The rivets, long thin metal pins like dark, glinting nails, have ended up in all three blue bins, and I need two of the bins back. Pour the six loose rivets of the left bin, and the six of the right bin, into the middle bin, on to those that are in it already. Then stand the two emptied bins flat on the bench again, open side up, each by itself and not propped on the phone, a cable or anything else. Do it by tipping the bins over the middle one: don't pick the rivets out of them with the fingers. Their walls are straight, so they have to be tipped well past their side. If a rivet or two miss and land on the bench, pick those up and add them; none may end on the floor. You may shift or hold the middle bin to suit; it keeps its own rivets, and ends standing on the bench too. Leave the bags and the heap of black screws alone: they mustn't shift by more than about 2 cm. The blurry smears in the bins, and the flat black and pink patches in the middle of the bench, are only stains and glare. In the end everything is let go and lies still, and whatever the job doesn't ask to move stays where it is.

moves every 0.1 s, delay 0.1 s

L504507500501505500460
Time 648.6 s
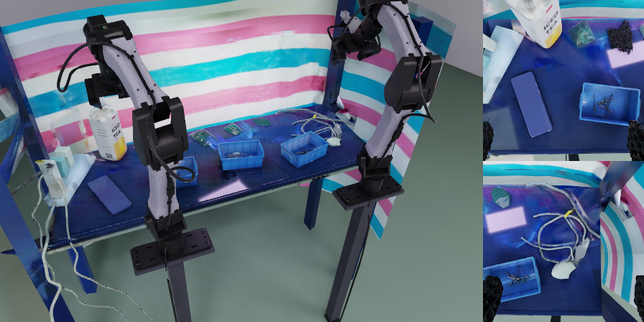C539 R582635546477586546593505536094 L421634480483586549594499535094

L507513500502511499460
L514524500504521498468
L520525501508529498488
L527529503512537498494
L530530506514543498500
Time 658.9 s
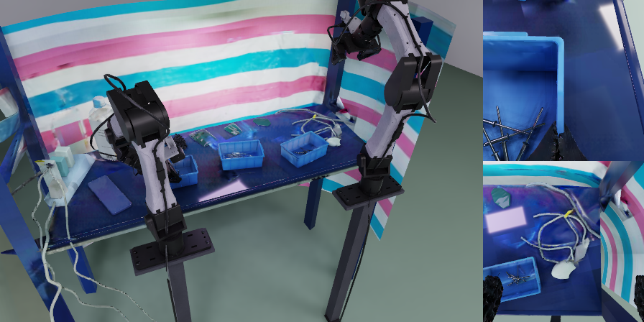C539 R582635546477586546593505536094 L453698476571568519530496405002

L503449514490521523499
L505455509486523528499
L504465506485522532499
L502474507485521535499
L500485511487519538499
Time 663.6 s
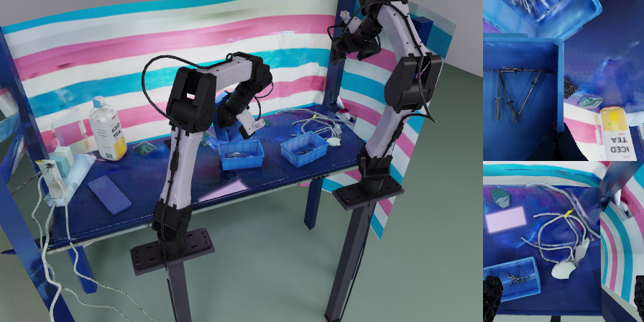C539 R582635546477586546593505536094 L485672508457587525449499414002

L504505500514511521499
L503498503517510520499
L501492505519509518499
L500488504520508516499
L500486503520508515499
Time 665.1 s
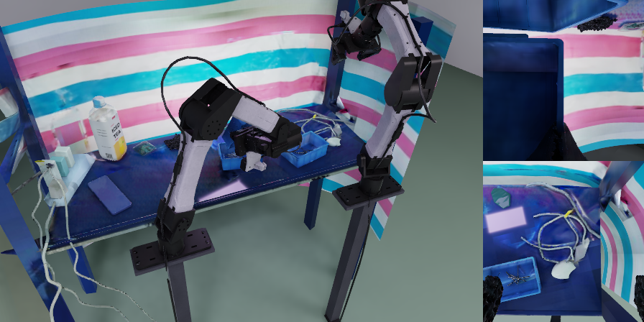C539 R582635546477586546593505536094 L493678503437532571424497435002

L497486499510501504499
L497489499507501503499
L496490499505501503499
L496491498504500503499
L496490498503500503499
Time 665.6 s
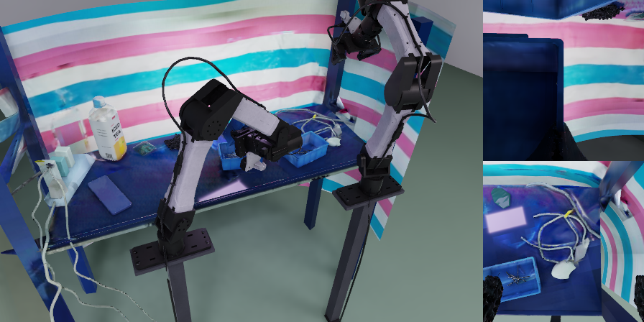C539 R582635546477586546593505536094 L494677503438526574424501435002

L496490498503500503499
L497489499503501504499
L497490499502501504499
L496490498502501504499
L496490498502501504499
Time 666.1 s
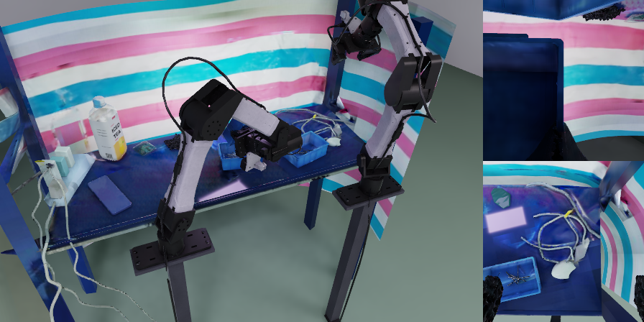C539 R582635546477586546593505536094 L494677503438526574424502435002

L496490498502501504499
L496490498503501504499
L496490498503500504499
L496489498503500504499
L496489498502500504499
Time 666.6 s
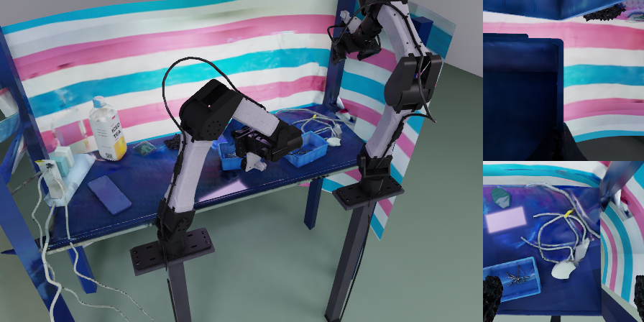C539 R582635546477586546593505536094 L494677503438526574424502435002

L496489498502501504499
L496489498502501505499
L496490498502501504499
L496490498502501504499
L496490498502501504499
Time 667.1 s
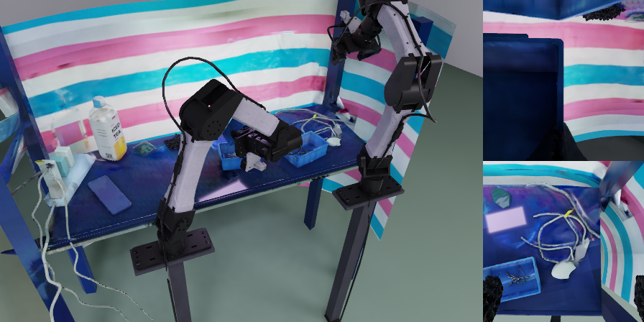C539 R582635546477586546593505536094 L494677503438526574424502435002

L496490498502501504499
L496489498502500504499
L496489498502500504499
L496489498502500504499
L496489498502501504499
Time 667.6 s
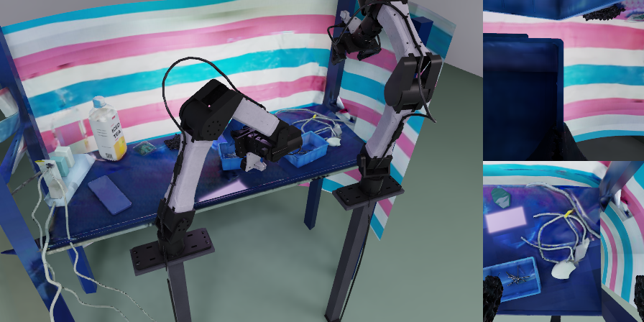C539 R582635546477586546593505536094 L494677503438526574424502435002

L497489498502501504499
L496490498502501504499
L495489500498499500499
L493489502494498497499
L489491506486494489499
L486492508479491483499
L481492508474487477499
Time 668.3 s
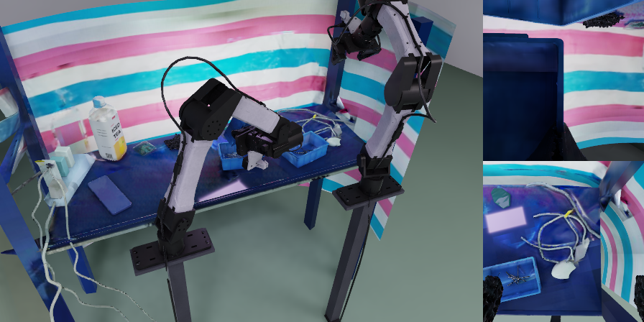C539 R582635546477586546593505536094 L494677505438534571426503433002

L478493503470486475499
L478495497468486473499
L479497491467486471499
L477500485467486470499
L476503480467486470499
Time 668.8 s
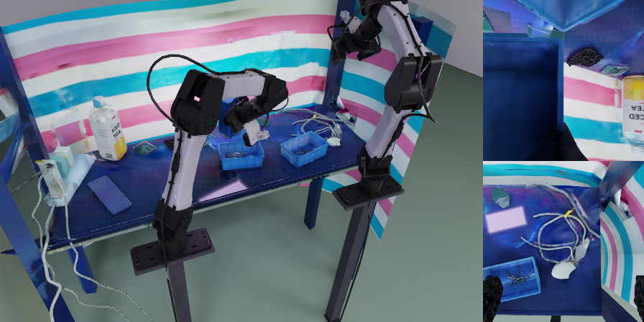C539 R582635546477586546593505536094 L487671512446572544443508418002

L465506470467485470499
L457507461467484469499
L456508453469483467499
L461501449474483464499
L472498446480484461499
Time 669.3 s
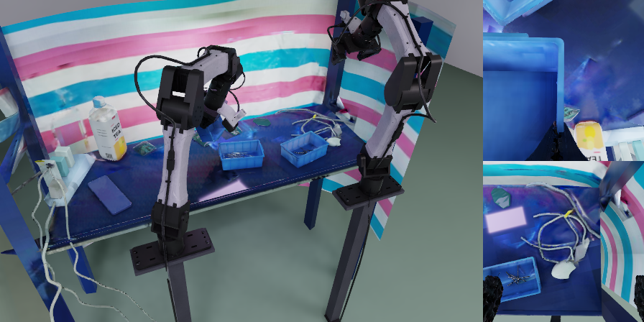C539 R582635546477586546593505536094 L468673508471595505469496405002

L481498444484484458499
L490504447489484457499
L497507451493483456499
L504514458500482456499
L508517469507481456499
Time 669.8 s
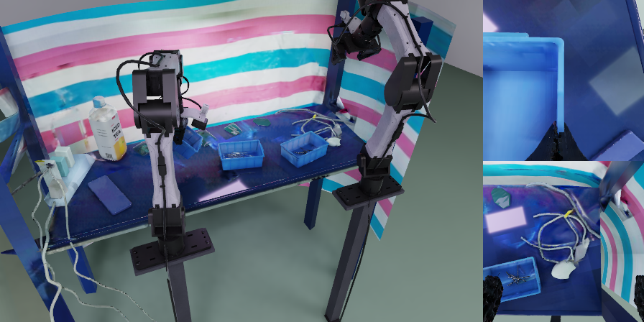C539 R582635546477586546593505536094 L453677489515598485496485401002

L511524479513479457499
L512528487518478459499
L512531495522480464499
L511530502524482469499
L509522511523488478499
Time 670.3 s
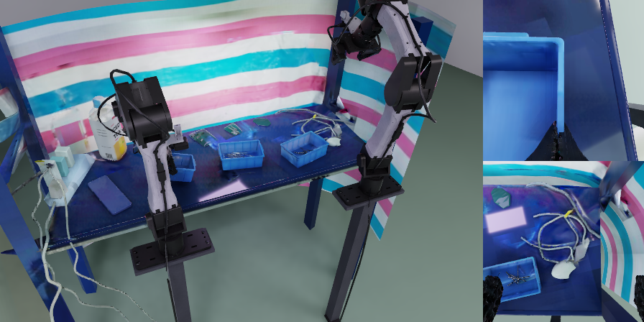C539 R582635546477586546593505536094 L451694475558582501523485404002

L508516515521493485499
L506511515516497491499
L507509510511498492499
L507505505506499493499
L505504502504499495499
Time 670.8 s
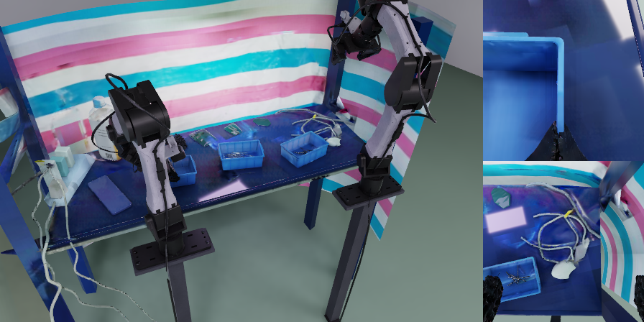C539 R582635546477586546593505536094 L452700477567572519530497405002

L504503500503500496499
L504503499503500496499
L504503499503500496499
L504502498502500497499
L504502498502500497499
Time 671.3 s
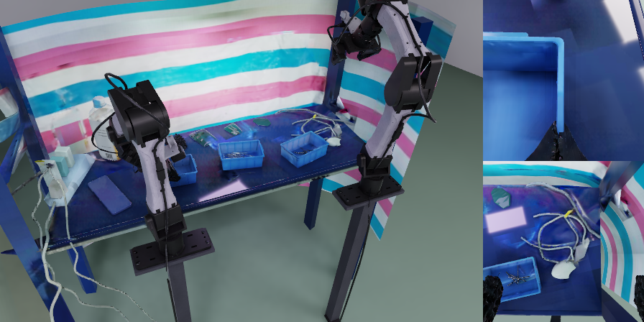C539 R582635546477586546593505536094 L452701478568571520530498405002

L504502498502500497499
L504502498502500497499
L504502498502500497499
L503502498502500497499
L503502497502500497499
L502502497
L503501497
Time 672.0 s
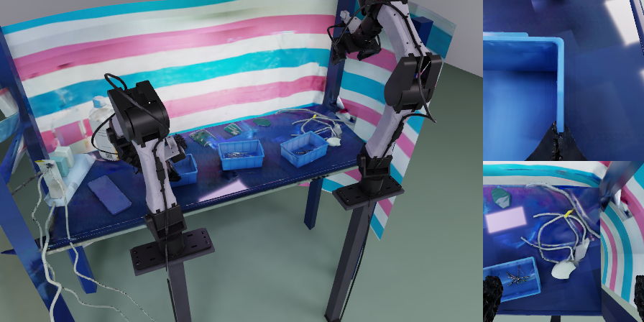C539 R582635546477586546593505536094 L452701478568570522531499405002

L503501497
L502501497
L502501497
L502501497
L502501497
L502501497
L502501497
L502501498
L502501498
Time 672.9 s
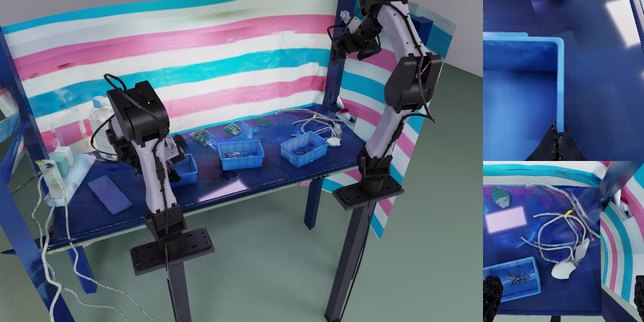C539 R582635546477586546593505536094 L452701478569569522531500405002

L502501498
L502500498
L502501498499500499540
L502500498499500499540
L502500498499500499529
L500497501
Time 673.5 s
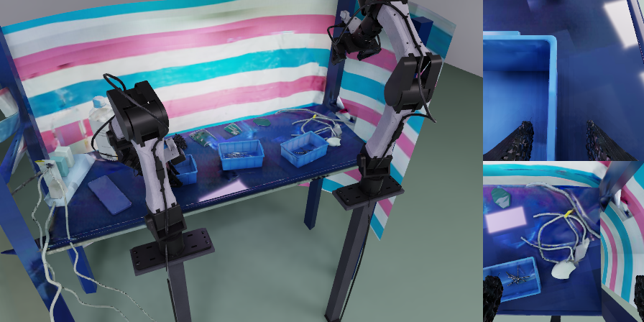C539 R582635546477586546593505536094 L453702477570568521530499405040

L500497501
L500497501
L500497501
L500497501
L500485501
L500474501
L500451501499500504500
L499430502498500508500
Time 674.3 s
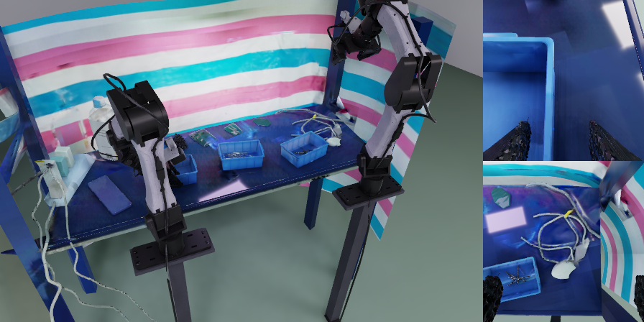C539 R582635546477586546593505536094 L453701477570568521530498405043

L499417501497499510500
L504417494493499509500
L507430487490498506500
L507441484488497505500
L507454483489497503500
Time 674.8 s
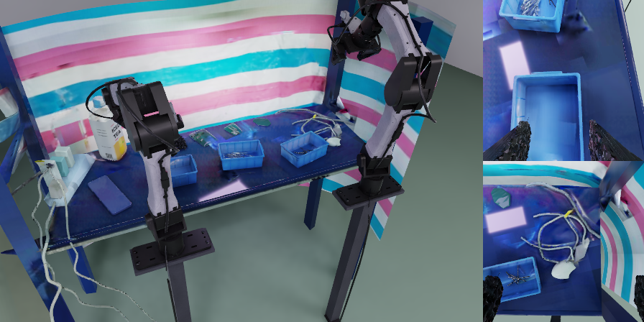C539 R582635546477586546593505536094 L450673482560577523529506404043

L507462484492497503500
L506474486494498502500
L506482488496498501500
L505485491497498501500
L504486493
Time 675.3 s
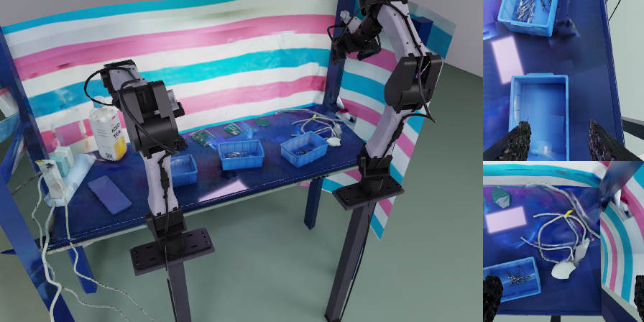C539 R582635546477586546593505536094 L451665479558579517530499405043

L504486495
L504487496
L504487497
L503487497
L503487497
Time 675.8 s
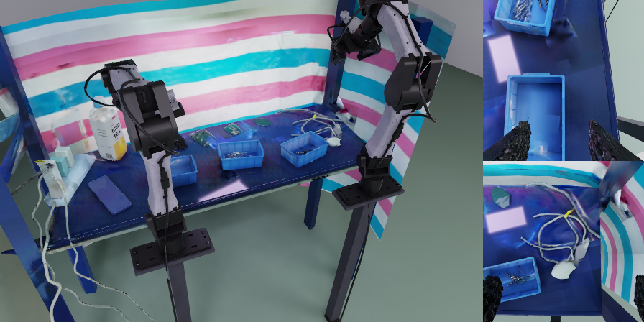C539 R582635546477586546593505536094 L451665479558580516531497405043

L503487497
L503487497
L503487497
L503488497
L503492496
L502496497
hold
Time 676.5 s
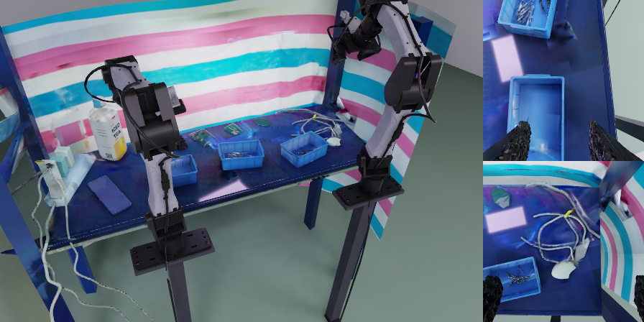C539 R582635546477586546593505536094 L452662478557580518531499405043

hold
hold
hold
R498506496500495501460
R495513493501489502460
R490525486502479503470
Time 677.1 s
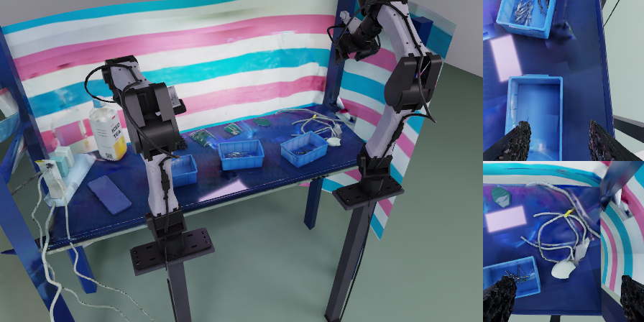C539 R582636545477586545593506538065 L452662478557580517532498405043

R486528482505471506490
R480531480507464508495
R476532480509459509500
R473535479509455510500
R473535479510454511500
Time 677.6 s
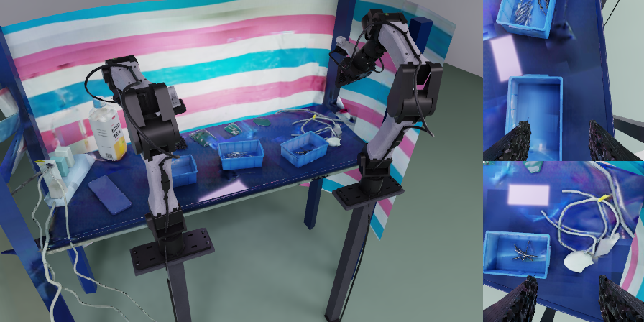C539 R579653535459586531575512565045 L452662478557580517532498405043

R473535478511453512500
R473534476511453512500
R474535474511453513500
R475536474509454513500
R477537474507456513500
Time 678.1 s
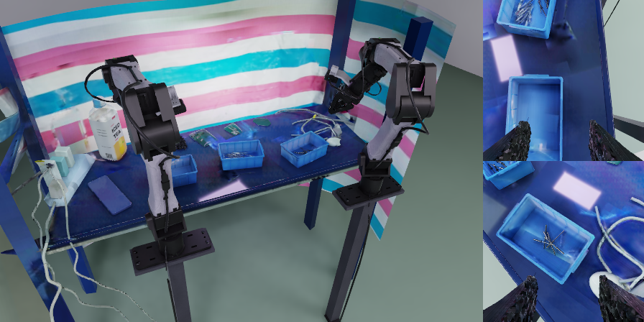C539 R571670525440580507529513595045 L452662478557580517532498405043

R478535475507458512500
R479530476506462512500
R480527476505466511500
R483522479504472511500
R485519480502476510500
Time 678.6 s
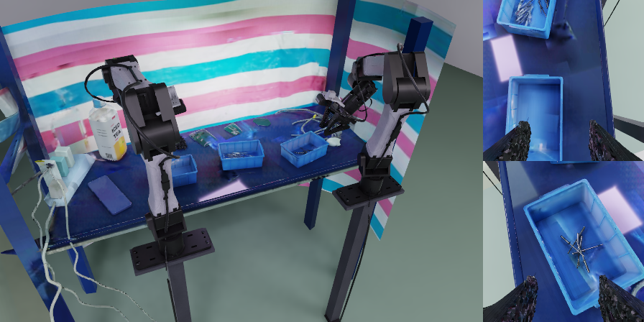C539 R566685517436575482483509598045 L452662478557580517532498405043

R488513483501481509500
R489510484500485508500
R491505486498490507500
R492501487497494506500
R494498488495497505500
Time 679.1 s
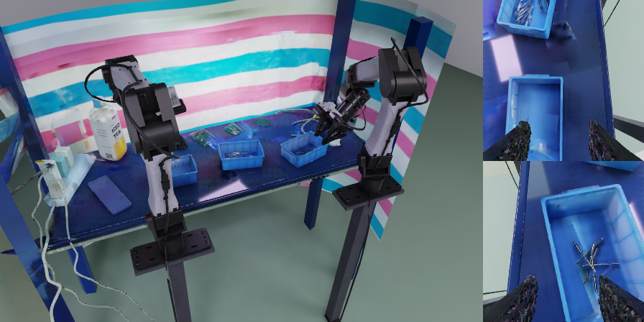C539 R564690514438574473463502593045 L452662478557580517532498405043

R494497488494498504500
R494497487494499504500
R494497487493499504500
R495497488493499504500
R495497488493499504500
R495497488493499504500
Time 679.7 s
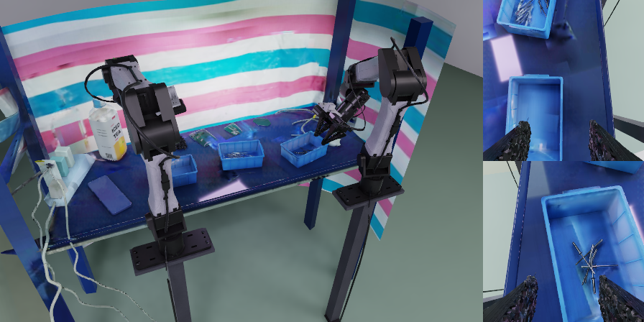C539 R563691514438574473461500592045 L452662478557580517532498405043

R495497488493500504500
R495497488493500504500
R495497488493500504500
R495497488493500504500
R495497488493500504500
R495497488493500504500
R495497488493500503500
R497498489494500502500
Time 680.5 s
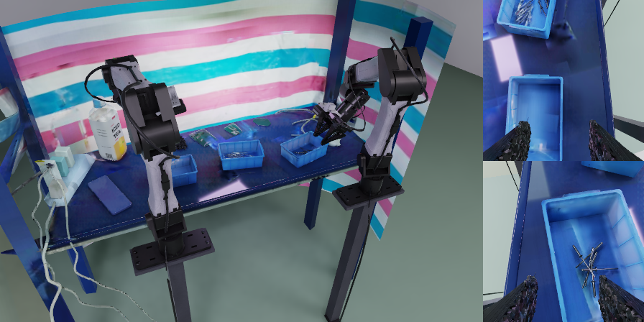C539 R563690514436572473461500592045 L452662478557580517532498405043

R498498490495500501500
R499498491495500500500
R500498492496500500500
R500498492496500500500
R500498493496500500500
R500498493496500500500
R500498493496500500500
R500498493496500500500
R496506492496497500500
R492514492496494500500
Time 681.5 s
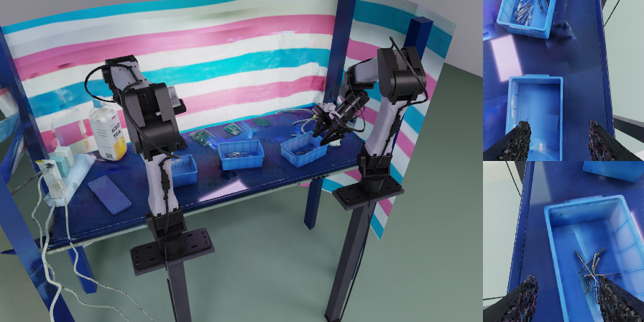C539 R562690513435570471461501592045 L452662478557580517532498405043

R490522493497492500500
R490525498500493500500
R491524504504496501500
R492522507506498501500
R493518509506500501500
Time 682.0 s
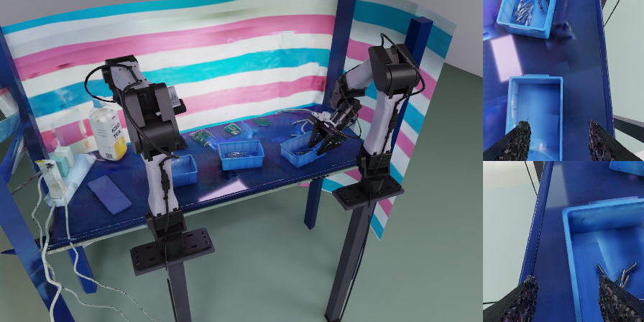C539 R559698508439568460453509588045 L452662478557580517532498405043

R494516509505500501500
R495511510504501500500
R497507509504501500500
R497503508503502500500
R498503507503502500500
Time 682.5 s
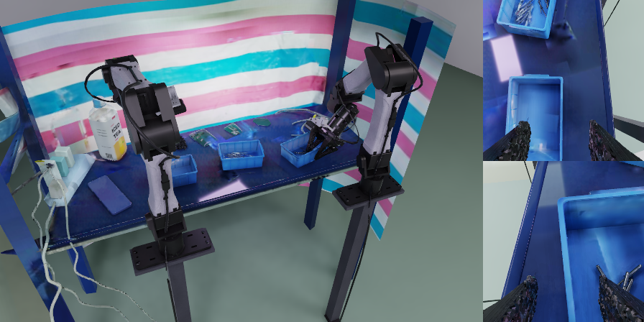C539 R558702508439569461451506587045 L452662478557580517532498405043

R498502506
R499502505
R498501506
R498501506
R498501506
R498501506
R498501506
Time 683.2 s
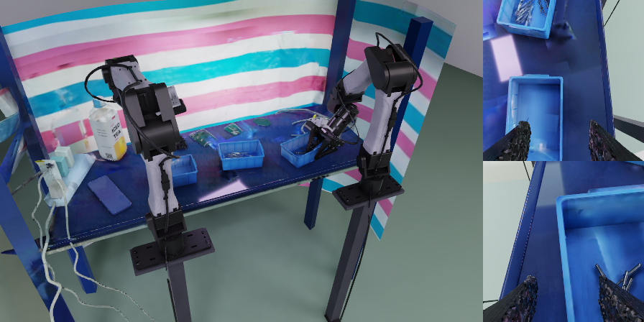C539 R558702509439569461452506587045 L452662478557580517532498405043

R499501505
R499501503
R500500502
hold
hold
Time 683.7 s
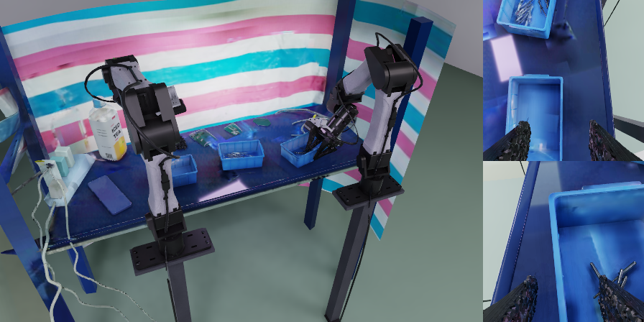C539 R557703510438570463453505588045 L452662478557580517532498405043

hold
hold
R500499501501500500460
R500499501501500500460
R500499501501500500477
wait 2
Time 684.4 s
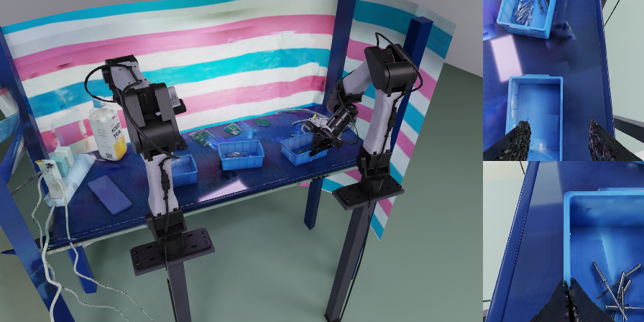C539 R557703510438570463453505588002 L452662478557580517532498405043

hold
hold
hold
hold
hold
R500490501
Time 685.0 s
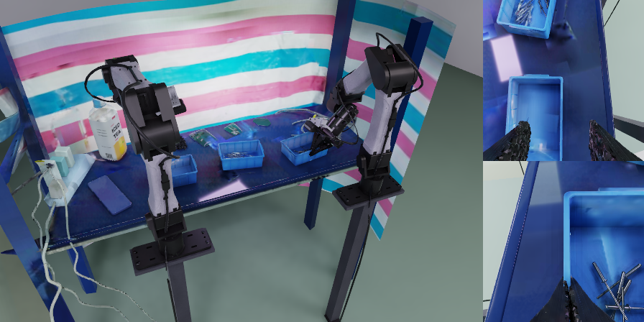C539 R557703510438570464453504588002 L452662478557580517532498405043

R500479501500499499499
R498463504502493492499
R496450506503487484499
R494447507506481476499
R498451505506480469499
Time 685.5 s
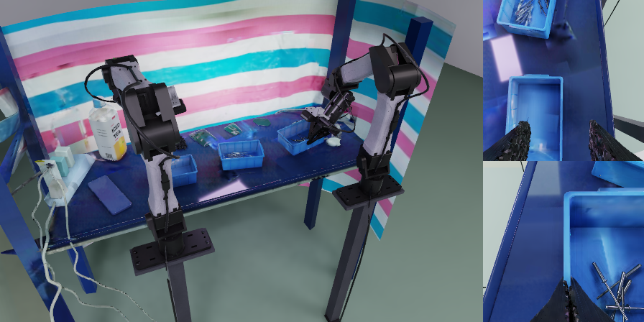C539 R553692515445576465445498583002 L452662478557580517532498405043

R500462503508481465499
R502471505509482463499
R500484508512484462499
R498489512516484463499
R491493515522485466499
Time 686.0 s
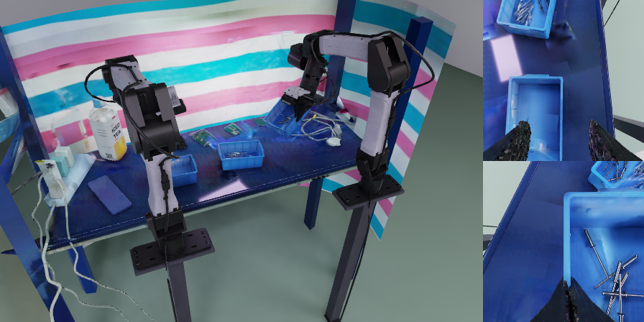C539 R544675519480594473424502564002 L452662478557580517532498405043

R486494518526484469499
R479497519530485472499
R474499520533486475499
R472502517534487479499
R470502516534488483499
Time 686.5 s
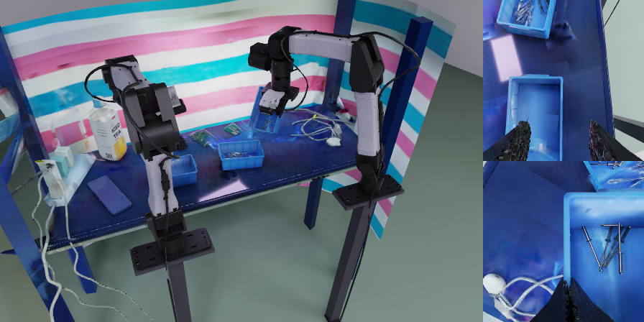C539 R530673520509600503411507545002 L452662478557580517532498405043

R471502516532491488499
R468500517531492493499
R472500518527495497499
R475499517524496499499
R482498519518499500499
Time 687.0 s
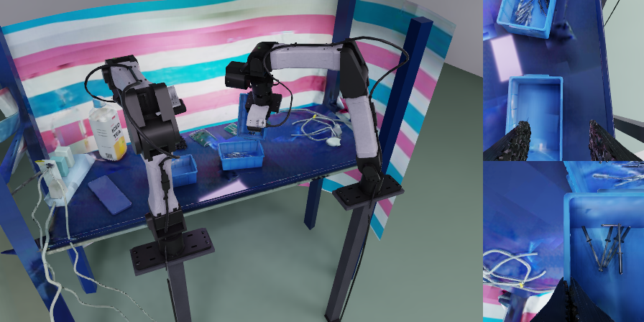C539 R520675517517593532406506532002 L452662478557580517532498405043

R488499519514500499499
R492501518511501498499
R493501516509501498499
R493501515509501498499
R493500515508500499499
